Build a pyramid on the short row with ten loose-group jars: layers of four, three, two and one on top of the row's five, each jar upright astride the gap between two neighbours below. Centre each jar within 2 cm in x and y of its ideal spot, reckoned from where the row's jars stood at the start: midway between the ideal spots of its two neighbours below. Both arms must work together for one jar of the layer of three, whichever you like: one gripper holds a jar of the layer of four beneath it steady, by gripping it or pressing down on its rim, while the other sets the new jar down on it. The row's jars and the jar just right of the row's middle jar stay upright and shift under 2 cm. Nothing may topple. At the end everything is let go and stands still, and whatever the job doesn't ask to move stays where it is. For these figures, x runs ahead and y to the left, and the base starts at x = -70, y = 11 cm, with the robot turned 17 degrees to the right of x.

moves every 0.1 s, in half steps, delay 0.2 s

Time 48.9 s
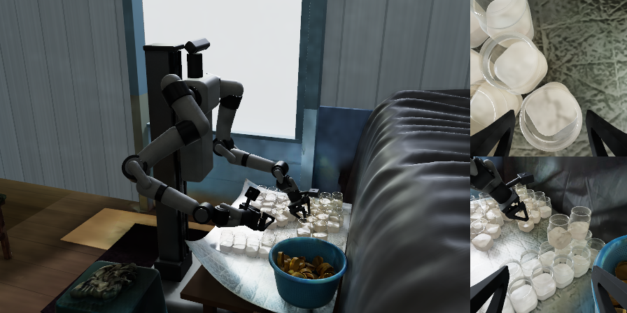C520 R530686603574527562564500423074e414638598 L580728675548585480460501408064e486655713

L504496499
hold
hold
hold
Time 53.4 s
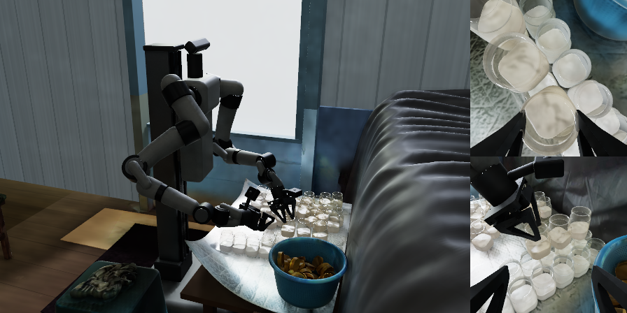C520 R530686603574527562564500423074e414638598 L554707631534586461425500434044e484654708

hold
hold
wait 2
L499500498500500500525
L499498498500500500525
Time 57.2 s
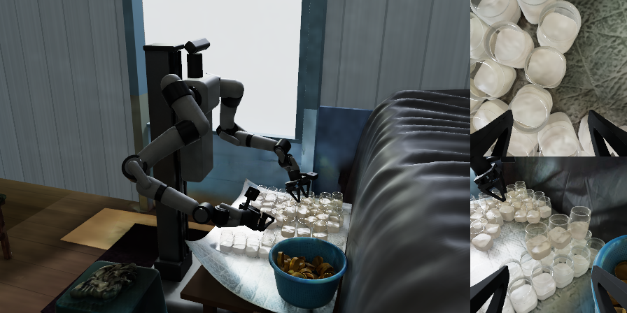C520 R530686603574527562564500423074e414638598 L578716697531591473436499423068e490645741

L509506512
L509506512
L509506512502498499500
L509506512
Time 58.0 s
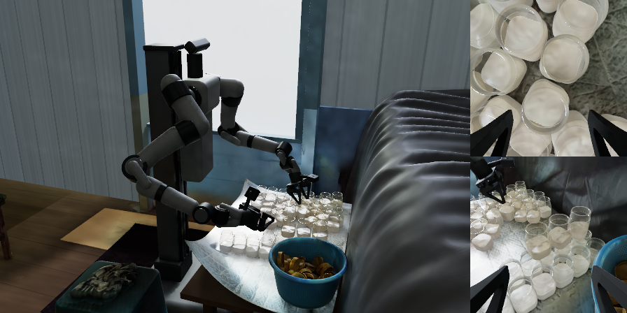C520 R530686603574527562564500423074e414638598 L579720702531592475437500422068e491644741

L506496500
L506496500
L504496501
L504496501
hold
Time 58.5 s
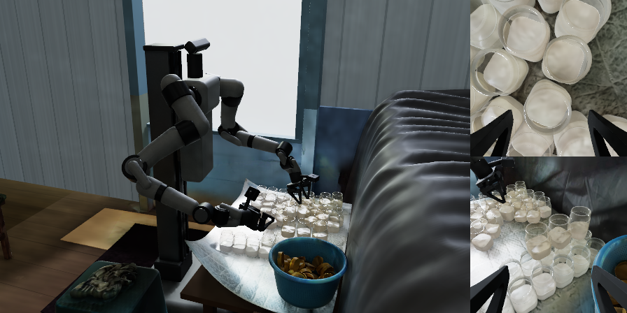C520 R530686603574527562564500423074e414638598 L580720702532591475437500422068e492644741

hold
hold
hold
hold
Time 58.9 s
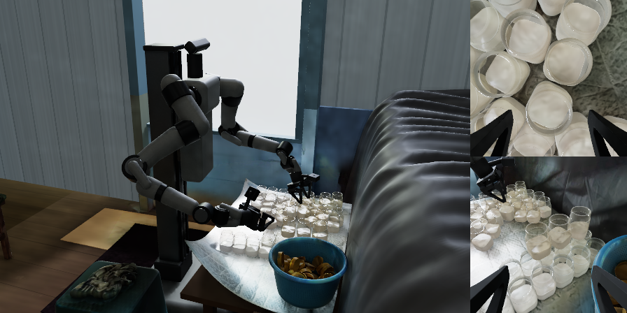C520 R530686603574527562564500423074e414638598 L580719702532591475437500422068e492644741

L498510501
L499520502
L499526504
L499522498
L500516494
L501512496
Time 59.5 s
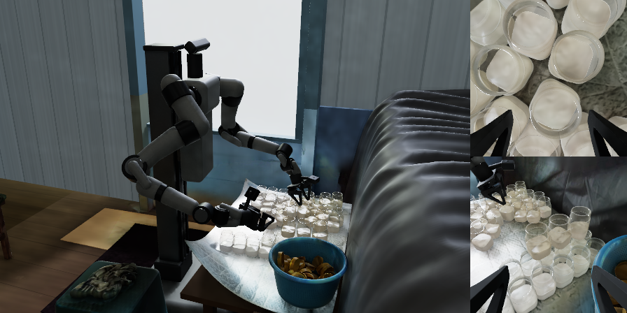C520 R530686603574527562564500423074e414638598 L580723704532591476438501422068e492644740

L501512498
L501514496
L498514494
L499512496
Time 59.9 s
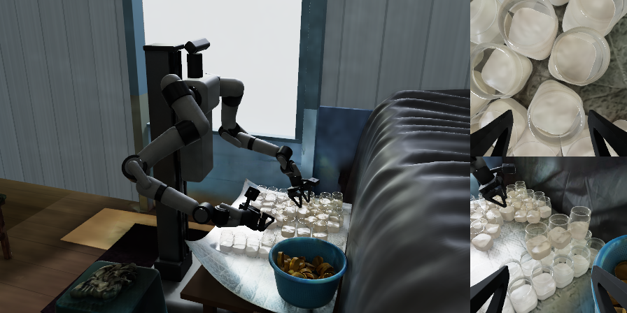C520 R530686603574527562564500423074e414638598 L581726704532591476438501422068e493645739

L499506498
hold
L501500496
L501498496
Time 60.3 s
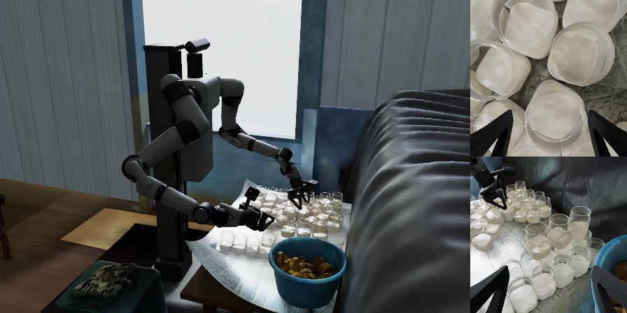C520 R530686603574527562564500423074e414638598 L580728704532591475438501422068e493645738

L501500496
hold
hold
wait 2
L500500500500500500495
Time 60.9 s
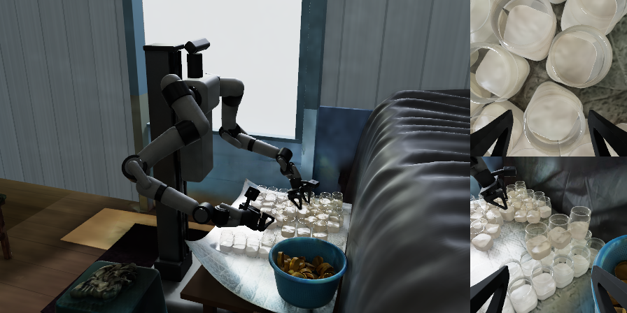C520 R530686603574527562564500423074e414638598 L581728703532591475438501422068e493645738

L500500500500500500495
L500500500500500500490
L499500498500500500490
L500500500500500500490
L500500500500500500490
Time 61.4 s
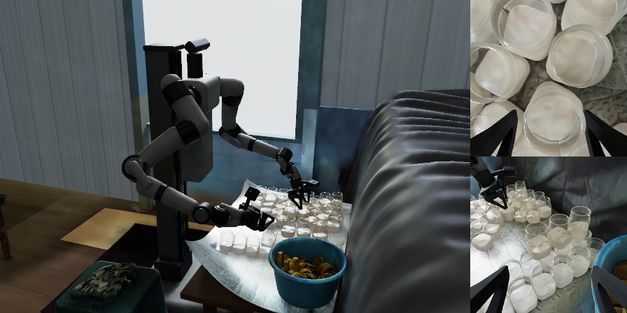C520 R530686603574527562564500423074e414638598 L581728703532591475438501422057e493645738

L500500500500500500490
L500500500500500500490
L500500500500500500490
L500500500500500500495
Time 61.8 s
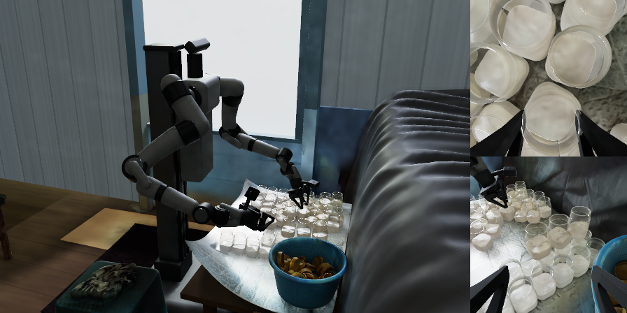C520 R530686603574527562564500423074e414638598 L581728703532591475438501422045e493645738

L500500500500500500495
L500480500500500500495
L500460500500500500505
L500432500
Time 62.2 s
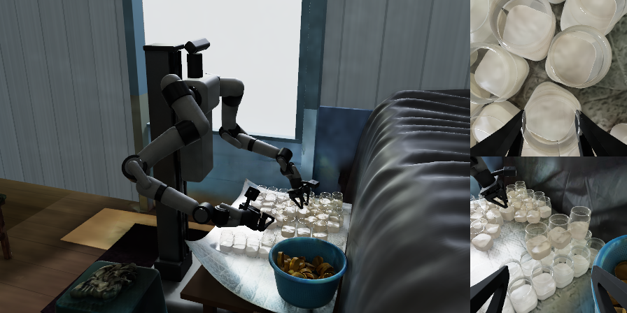C520 R530686603574527562564500423074e414638598 L581727703532591475438501422045e493645738

L497420505
L498408507
L493402504
L473420478501506502500
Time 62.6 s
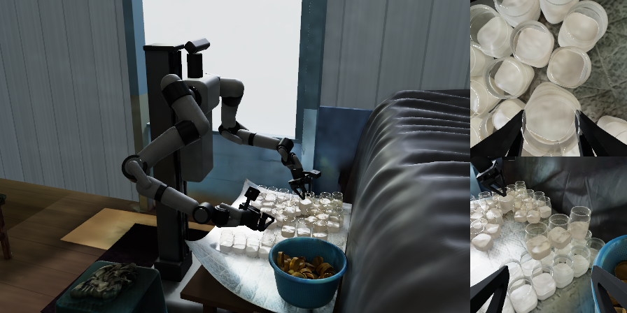C520 R530686603574527562564500423074e414638598 L582713702533591475437501422045e492643742

L454442452500512500500
L438474438499512502500
L438494444501512504500
L448496452501510504500
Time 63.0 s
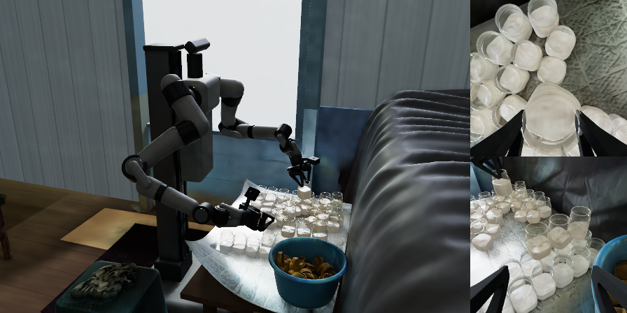C520 R530686603574527562564500423074e414638598 L577697696532591473433501425045e492641745

L453492448500510500500
L456494450502510499500
L453498446501510502500e501500496
L456496445500508500500e505500495
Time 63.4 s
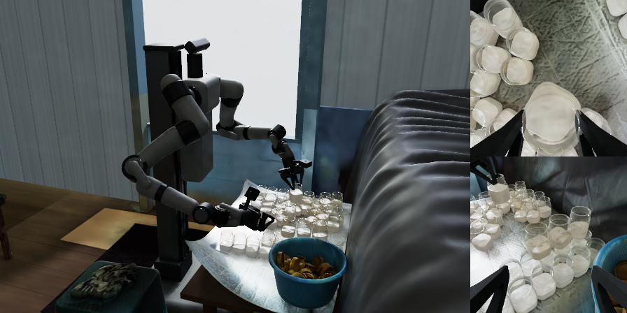C520 R530686603574527562564500423074e414638598 L567696685528591470427500431045e489642745

L460494444499510498500
L463492446501510498500
L462494442500510500500
L466494441499510498500
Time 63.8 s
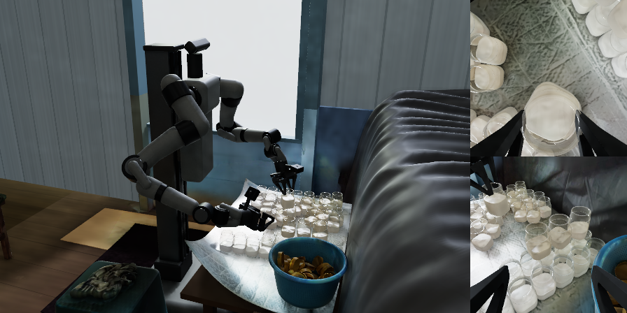C520 R530686603574527562564500423074e414638598 L556697673525592469423499437045e489643742

L469494444501510498500
L469500446501510498500e515504477
L471504444501508498500e516504475
L470504442500508500500
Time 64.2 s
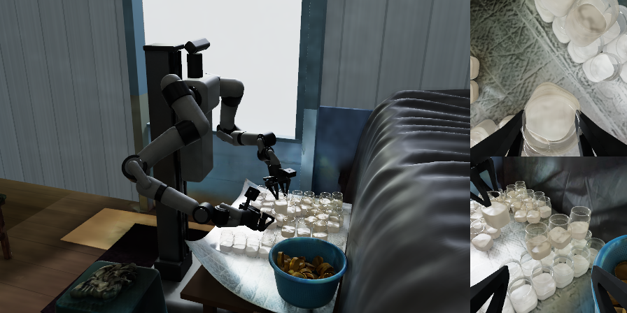C520 R530686603574527562564500423074e414638598 L548697660522591466417500444045e490645737

L472504435498510501500
L477508436499510498500
L482510441499510496500
L492502463
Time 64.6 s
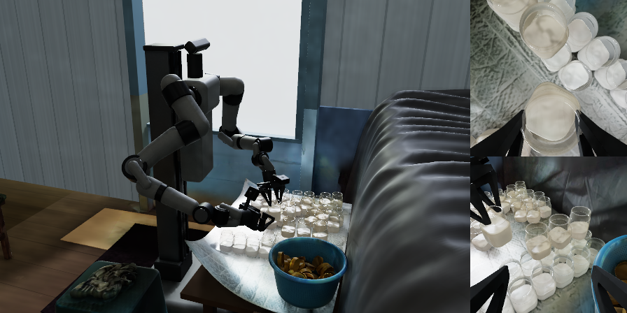C520 R530686603574527562564500423074e414638598 L540699648519592465413499450045e493646732

L501504471499504498500
L500510469e500508469
L497508464499504498500e499510467
L492504471
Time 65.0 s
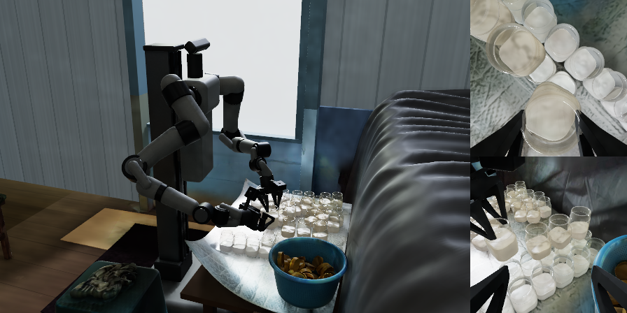C520 R530686603574527562564500423074e414638598 L538702641519592465411500454045e494647726

L496512486
L507516496
L506512498
L506508498
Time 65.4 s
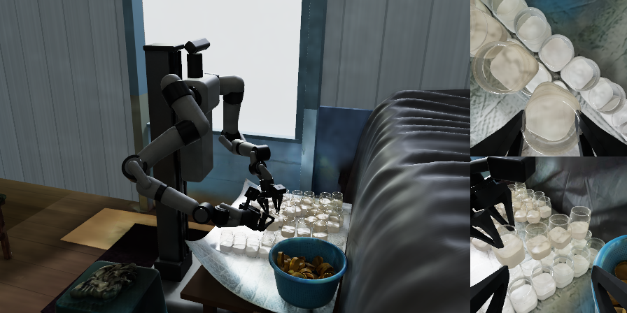C520 R530686603574527562564500423074e414638598 L538704636518592464411500455045e494648722

L507508496
L507512496
L505506497
L505502497
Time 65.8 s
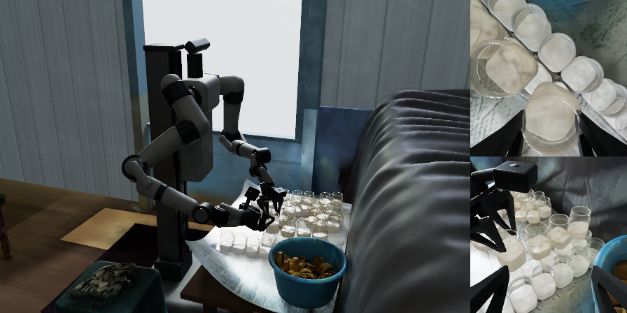C520 R530686603574527562564500423074e414638598 L538707636518592464410500455045e495648722

L505506497
L504506499
L502504501
L501504504
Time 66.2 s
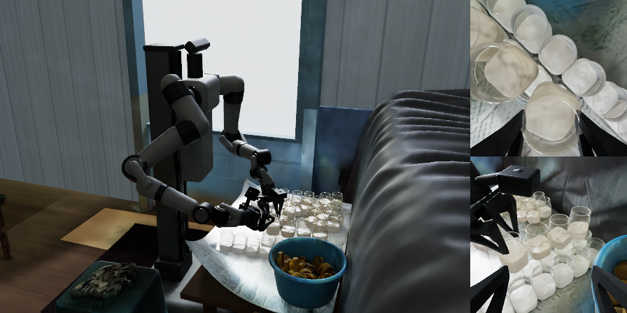C520 R530686603574527562564500423074e414638598 L539707635518591463410500456045e495648722

L501504504
L499504504
L499504504
hold
L499500502500500500522
L499498502500500500522
L500476500500500500514
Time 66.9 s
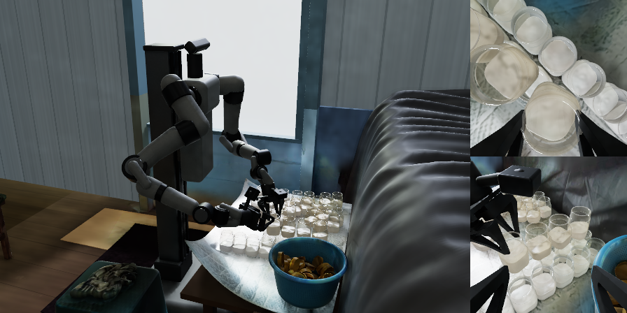C520 R530686603574527562564500423074e414638598 L539708635518591463410500456048e495648721

L499456498
L506430500
L516416506
L544438524500498500500
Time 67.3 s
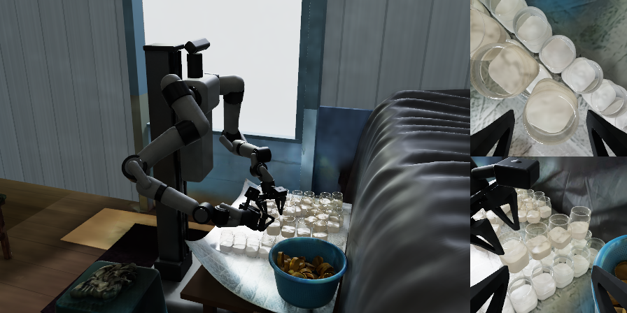C520 R530686603574527562564500423074e414638598 L538703636517592464410500456065e496648722

L556472539
L557490549504498501500
L553500544
L554506541502498501500
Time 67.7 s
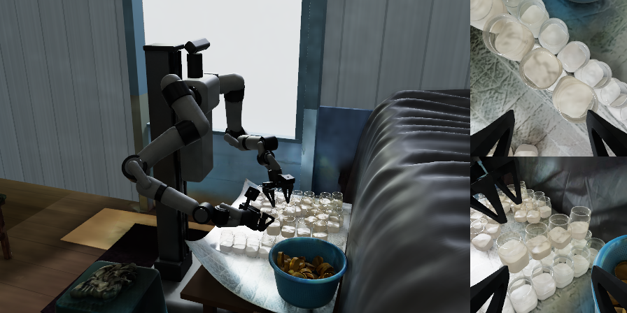C520 R530686603574527562564500423074e414638598 L547694641518592465411500454065e501645724

L557512545
L556514541501498502500
L554516541
L554518541502498501500e535464522
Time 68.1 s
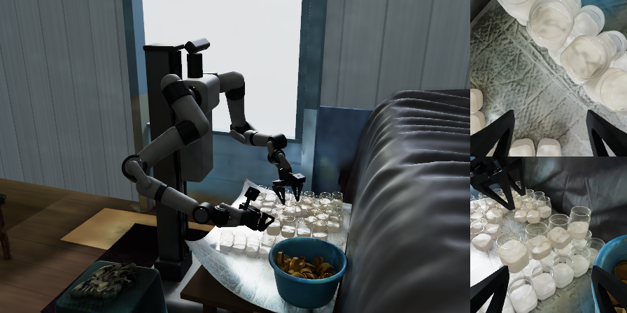C520 R530686603574527562564500423074e414638598 L558697650518593467412500453065e506640729

L554520541e535464515
L561518542502498499500
L556520539
L556524539502498499500
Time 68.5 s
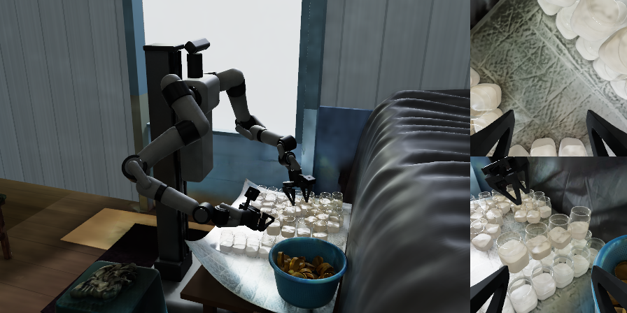C520 R530686603574527562564500423074e414638598 L569702659516594469412499452065e512634733

L558522538504498499500
L555522535
L553522529500498500500
L550520524
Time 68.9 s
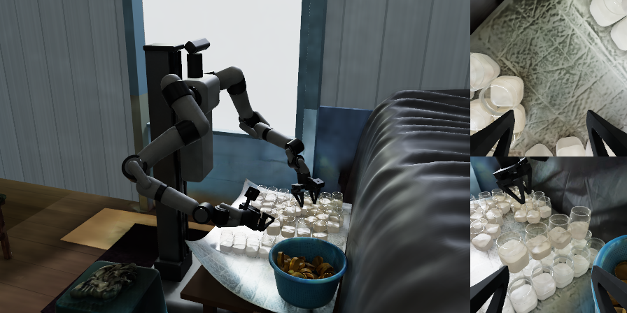C520 R530686603574527562564500423074e414638598 L580709668516595472413500450065e516630733

L541516516
L534512510499498498500
L521504503
L516504498
